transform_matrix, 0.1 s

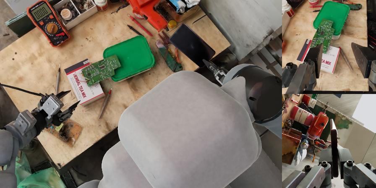R 159 -319 126, 95 24 18, -27 46 84, 9. L 309 131 266, 12 -74 -66, -99 -13 -4, 43. Camera 52 57 1368, 12 -9 -99, -61 -79 0
right matrix: -0.121 -0.275 0.954 0.159 0.853 0.463 0.241 -0.319 -0.508 0.843 0.179 0.126; gripper: 0.009
left matrix: 0.059 -0.991 0.119 0.309 -0.663 -0.128 -0.737 0.131 0.746 -0.035 -0.665 0.266; gripper: 0.043

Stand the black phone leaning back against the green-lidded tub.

right matrix: -0.149 -0.379 0.913 0.173 0.767 0.539 0.349 -0.287 -0.624 0.753 0.210 0.138; gripper: 0.000
left matrix: -0.022 -0.999 0.028 0.313 -0.666 -0.006 -0.746 0.108 0.746 -0.035 -0.665 0.269
